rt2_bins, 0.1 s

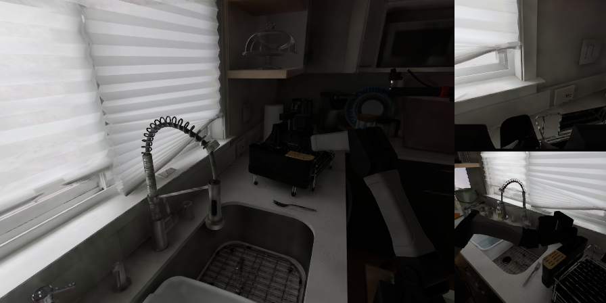R 498 -459 227, 89 -45 -6, -45 -89 -1, 25. Camera 239 524 565, 40 -84 -36, -90 -42 -2

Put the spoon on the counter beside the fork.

0 126 130 141 125 124 129 255
